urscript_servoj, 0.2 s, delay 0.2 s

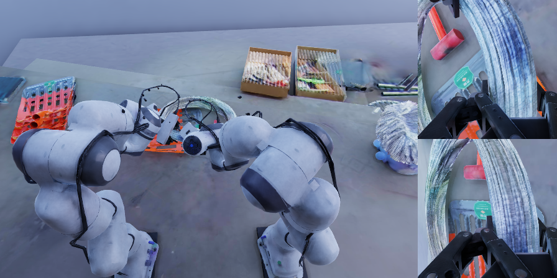R joints -71 -14 108 -142 -63 162 11, 458 -6 148, 62 -12 -78, -78 1 -62, 49. L joints -75 0 61 -145 -61 150 -15, 478 125 152, 19 -51 -84, -74 48 -46, 53. Camera -188 -17 1093, 56 -1 -83, -4 -100 -2
servoj([-1.2397, -0.2404, 1.8936, -2.4753, -1.1026, 2.8220, 0.1912]) # right
rq_move(114) # right
servoj([-1.3155, -0.0066, 1.0576, -2.5255, -1.0690, 2.6110, -0.2618]) # left
rq_move(103) # left

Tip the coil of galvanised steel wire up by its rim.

servoj([-1.2586, -0.1155, 1.8892, -2.4492, -1.0279, 2.7397, 0.0395]) # right
rq_move(225) # right
servoj([-1.2977, -0.0520, 1.0709, -2.4604, -0.9591, 2.5479, -0.3879]) # left
rq_move(229) # left
